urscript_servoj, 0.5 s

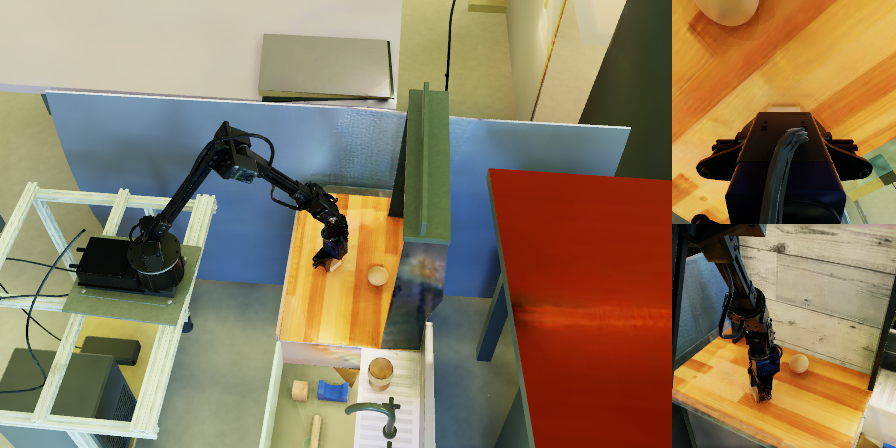R joints 21 36 15 2 37 56, 321 124 105, 1 1 -100, -60 -80 -1, 29. Camera 432 -733 1310, -7 62 -78, 99 12 0
servoj([0.3652, 0.6256, 0.2666, 0.0418, 0.6481, 0.9750])
rq_move(122)

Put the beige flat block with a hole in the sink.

servoj([0.1345, 0.4993, 0.4070, 0.0554, 0.6347, 0.6241])
rq_move(174)
